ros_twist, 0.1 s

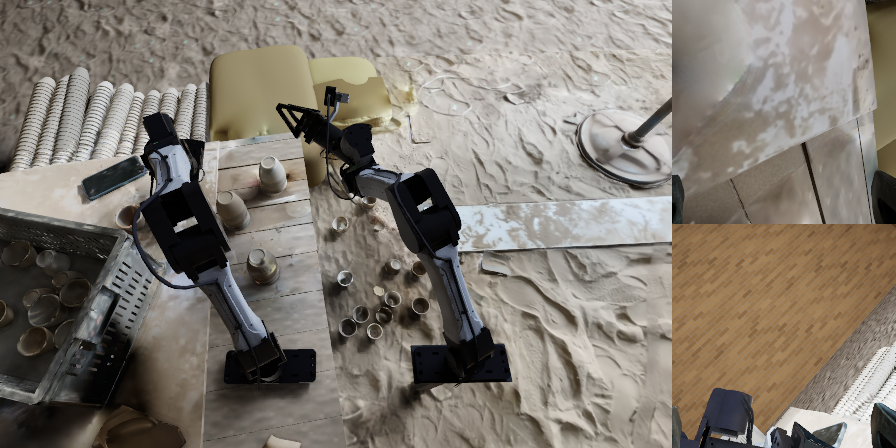R 521 163 251, 46 82 35, 70 -9 -71, 93. L 478 429 82, 47 13 -87, 88 -12 46, 93. Camera -115 50 892, 47 1 -88, -1 -100 -2

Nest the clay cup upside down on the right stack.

right_twist: {linear: {x: 0.000, y: 0.000, z: 0.000}, angular: {x: 0.00, y: 0.00, z: 0.00}}
right_gripper: {position: 0.094}
left_twist: {linear: {x: -0.079, y: 0.102, z: -0.031}, angular: {x: 0.42, y: 0.33, z: 0.16}}
left_gripper: {position: 0.094}
